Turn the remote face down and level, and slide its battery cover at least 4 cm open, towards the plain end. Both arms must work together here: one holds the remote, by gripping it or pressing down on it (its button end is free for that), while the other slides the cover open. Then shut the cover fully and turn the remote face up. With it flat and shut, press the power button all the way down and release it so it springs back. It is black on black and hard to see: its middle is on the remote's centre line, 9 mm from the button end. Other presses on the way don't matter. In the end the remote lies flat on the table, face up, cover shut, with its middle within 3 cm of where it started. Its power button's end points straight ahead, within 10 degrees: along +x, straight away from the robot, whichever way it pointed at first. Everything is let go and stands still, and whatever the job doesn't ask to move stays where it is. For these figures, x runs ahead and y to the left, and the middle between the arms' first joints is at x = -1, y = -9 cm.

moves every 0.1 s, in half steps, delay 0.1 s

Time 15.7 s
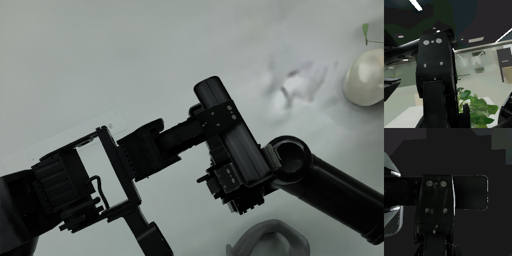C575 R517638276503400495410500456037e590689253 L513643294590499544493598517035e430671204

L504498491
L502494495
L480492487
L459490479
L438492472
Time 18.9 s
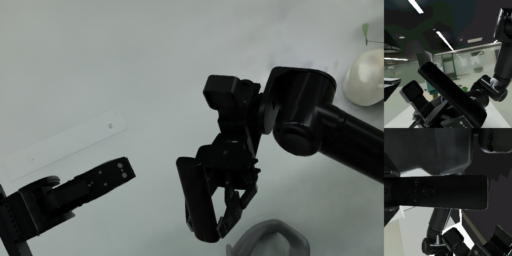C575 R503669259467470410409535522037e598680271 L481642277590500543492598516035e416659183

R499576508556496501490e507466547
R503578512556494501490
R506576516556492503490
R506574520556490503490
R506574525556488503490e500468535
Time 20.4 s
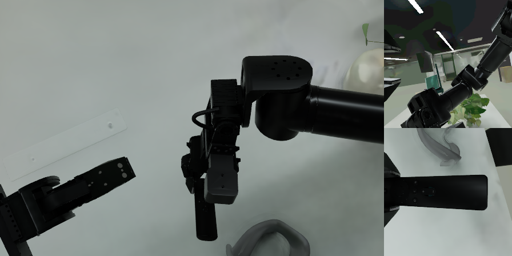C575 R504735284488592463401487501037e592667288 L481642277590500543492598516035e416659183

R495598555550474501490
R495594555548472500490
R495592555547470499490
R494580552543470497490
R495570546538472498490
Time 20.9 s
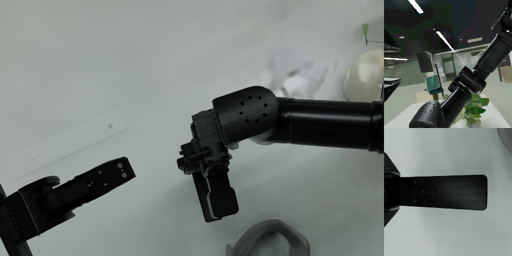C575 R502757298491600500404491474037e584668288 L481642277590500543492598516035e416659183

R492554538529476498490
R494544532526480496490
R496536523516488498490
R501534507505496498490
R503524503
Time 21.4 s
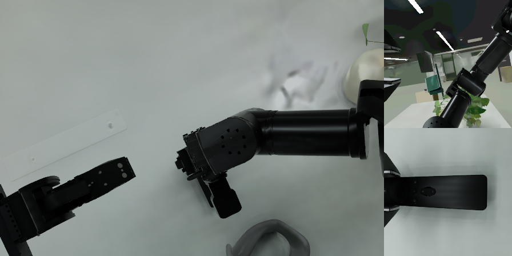C575 R501769306490598520410500457037e577669287 L481642277590500543492598516035e416659183

R500516500
R501508498500500500515
R503504497500500500515e503508493
R503504497500500500513
R503504497
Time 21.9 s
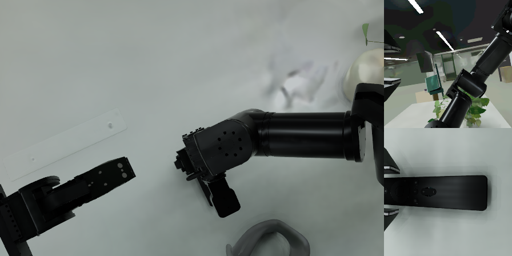C575 R500771306490597520410500457048e575670286 L481642277590500543492598516035e416659183

hold
hold
hold
R502486501
R500472500
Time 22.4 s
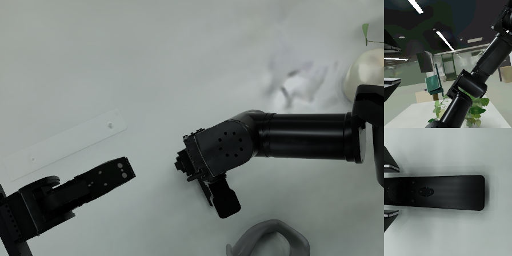C575 R501771306491598520409501458050e574669287 L481642277590500543492598516035e416659183

R492466507485498493500
R488466517471498487500
R481470537473502488495
R482482536478502490495
R490492522490502493500
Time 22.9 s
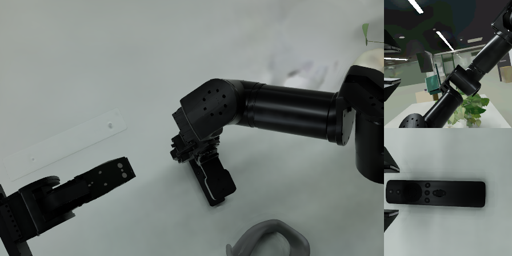C575 R500765308499600501410500457048e566665289 L481642277590500543492598516035e416659183

R497494512
hold
hold
hold
hold
R498504499500500500460
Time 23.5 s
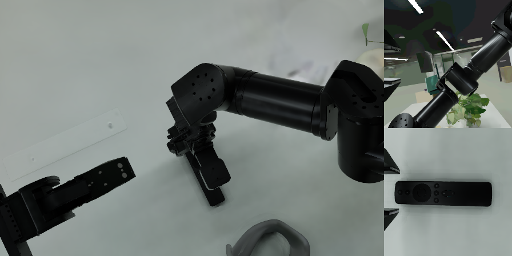C575 R499764310501600499410500457046e560662289 L481642277590500543492598516035e416659183

R498506499500500500460
R498514499500498500466
R500518500500500500485
R502516501
R502514501
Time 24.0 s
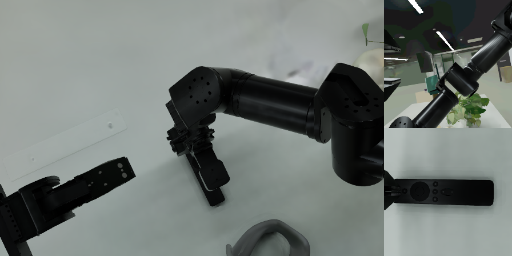C575 R498767310500600499409500458000e557663288 L481642277590500543492598516035e416659183

R501514498
R501514498
R501510498
R503506499
R505506498
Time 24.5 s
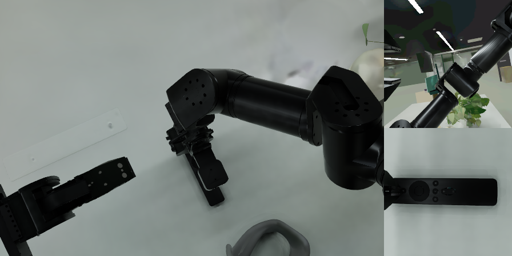C575 R498768310500600499409500458000e555663287 L481642277590500543492598516035e416659183

R505506498
R503506497
R503506497
R505506498
R505506498
R505506498
R503506497
R503506497
R505506498
R505506498
R503494497
R503482497
R501454498499500502539
R498432499499500502539
R497412503499500502540
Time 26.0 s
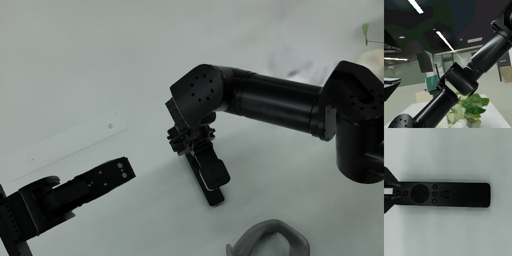C575 R500761310502600499410501457027e562662290 L481642277590500543492598516035e416659183

R494402504499500502540
R492414507500500504540
R492436507500500504540
R496466505501500503540
R496486505502500501528
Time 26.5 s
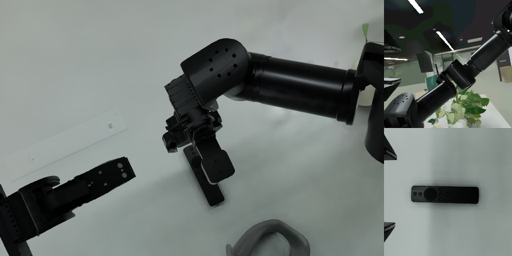C575 R499744310501600498410500457093e570659295 L481642277590500543492598516035e416659183

R498496504502500501514
R497498503
hold
hold
hold
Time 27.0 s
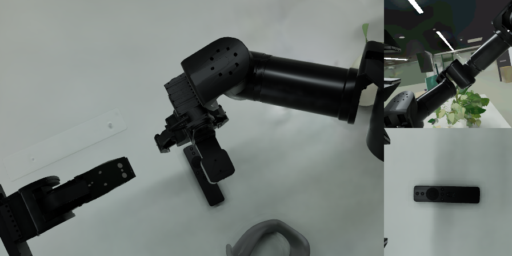C575 R499744310501600499410500457108e571659295 L481642277590500543492598516035e416659183

hold
hold
hold
hold
hold
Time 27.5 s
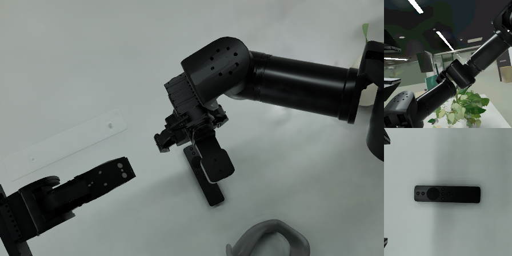C575 R499744310501600499410500457108e571659295 L481642277590500543492598516035e416659183

hold
hold
hold
hold
hold
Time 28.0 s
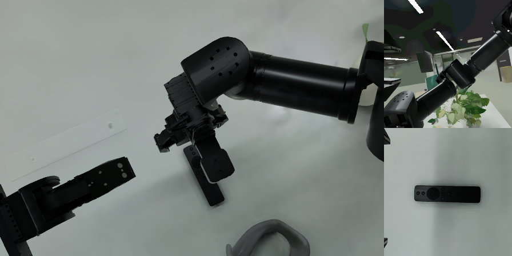C575 R499744310501600499410500457108e571659295 L481642277590500543492598516035e416659183

done
